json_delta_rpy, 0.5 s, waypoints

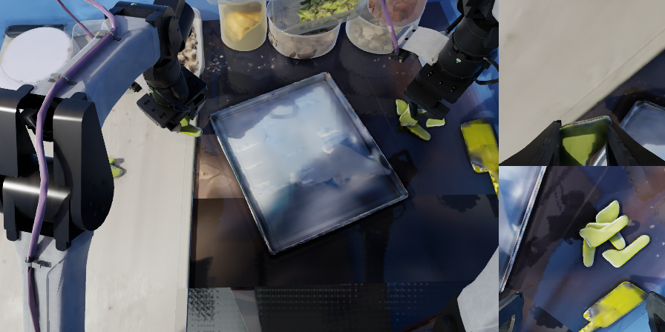R 376 -335 112, 13 1 -99, 63 -77 7, 85. L 448 82 46, 6 -2 -100, 61 -79 5, 30. Camera -3 -3 688, 47 -3 -88, -15 -99 -5

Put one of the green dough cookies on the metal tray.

{"right": {"position": {"x": 29.8, "y": -14.8, "z": -46.3}, "rotation": {"roll": -1.2, "pitch": 4.7, "yaw": 12.2}, "grip": 0.90}, "left": {"position": {"x": 5.0, "y": -71.2, "z": 3.2}, "rotation": {"roll": 0.0, "pitch": -0.6, "yaw": -11.9}, "grip": 0.22}}
